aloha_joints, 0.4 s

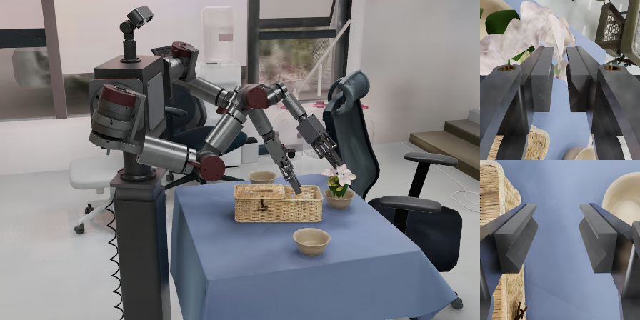R joints 162 -95 -99 -68 0 111 23, 533 -141 168, 48 3 -88, 6 -100 0, 33. L joints 16 95 -37 -45 -31 60 -106, 678 66 180, 63 -33 -71, 46 -58 68, 10. Camera 517 -1773 857, -10 93 -34, 99 11 0
[0.274, 1.657, -0.644, -0.793, -0.534, 1.055, -1.842, 0.12, 2.819, -1.664, -1.732, -1.190, 0.000, 1.936, 0.409, 0.41]

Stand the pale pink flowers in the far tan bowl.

[0.321, 1.667, -0.629, -0.758, -0.512, 0.993, -1.849, 0.00, 2.890, -1.856, -1.612, -0.859, -0.200, 1.646, 0.383, 0.41]
